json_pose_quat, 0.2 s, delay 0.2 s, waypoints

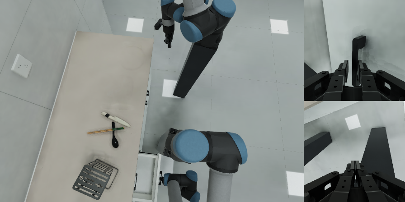R 221 -313 421, -23 29 -93, -14 -95 -27, 1. L -21 587 27, 76 -5 -65, 65 13 75, 17. Camera 134 373 1371, 8 -26 -96, -95 -30 0
{"right": {"position": [0.221, -0.313, 0.421], "rotation": [0.142, -0.980, 0.053, 0.126], "gripper": 0.001}, "left": {"position": [-0.021, 0.587, 0.027], "rotation": [0.330, 0.607, 0.675, 0.261], "gripper": 0.017}}

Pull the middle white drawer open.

{"right": {"position": [0.220, -0.313, 0.422], "rotation": [0.142, -0.980, 0.054, 0.125], "gripper": 0.000}, "left": {"position": [-0.057, 0.580, 0.026], "rotation": [0.325, 0.609, 0.677, 0.257]}}
